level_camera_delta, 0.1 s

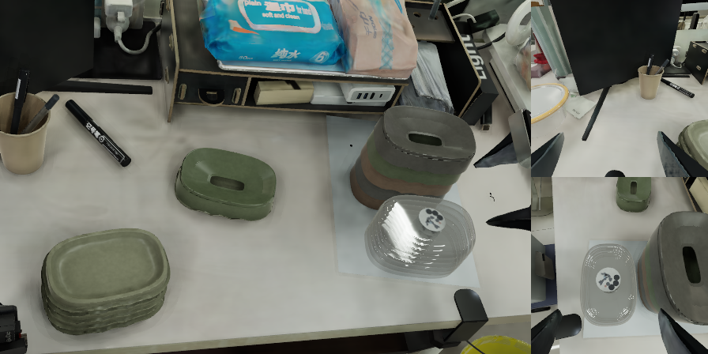R 433 623 536, -67 74 4, 1 -5 100, 87. L -195 629 319, -29 13 95, 96 4 29, 88. Camera 772, 17 76 62, 98 -21 0

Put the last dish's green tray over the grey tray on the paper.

R465481505503503495494 L500500500500500500500
